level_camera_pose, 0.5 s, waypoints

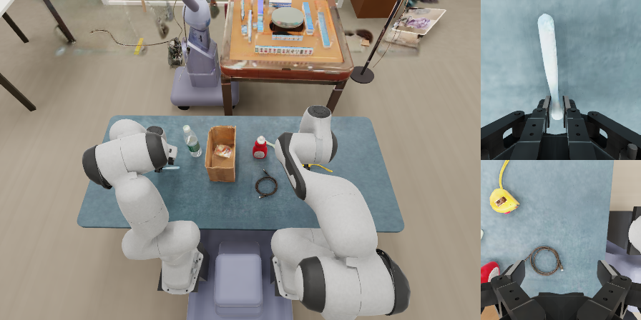R 232 924 498, 1 100 -5, -2 -5 -100, 85. L -438 1179 634, -20 98 -1, -2 -2 -100, 14. Camera 1224, -1 87 50, 100 1 0
R558731374501600495498495400085 L390795409480598499498498400014

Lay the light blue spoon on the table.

L390800409479598501498501400000
